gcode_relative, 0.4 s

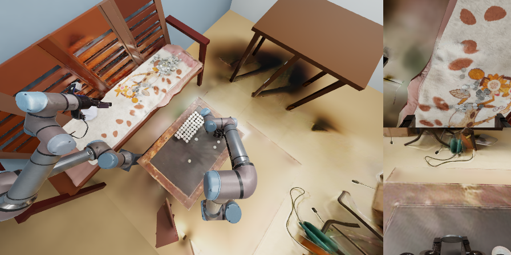R 503 -295 20, -25 -71 -66, -94 33 0, 24. L 370 539 352, 48 1 -87, -1 100 1, 88. Camera 250 -94 989, 23 9 -97, 34 -94 0

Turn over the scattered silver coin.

T1 G91 G1 X0.4 Y0.3 Z0.2 A-0.3 B0.3 C-0.1 S44.9
